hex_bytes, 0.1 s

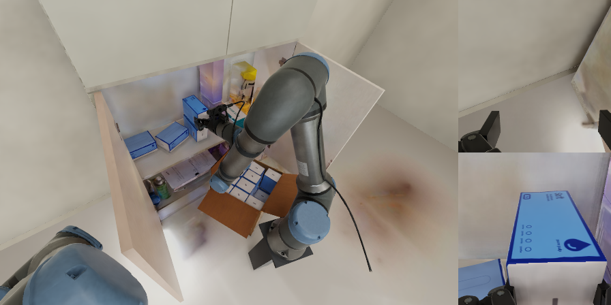R -51 628 700, -57 34 74, 79 -2 61, 60. L -579 354 309, -14 88 46, 96 1 28, 88. Camera 1222, 10 78 62, 99 -13 0

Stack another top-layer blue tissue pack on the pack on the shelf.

7F57F9810800800800C61800800800800800800000
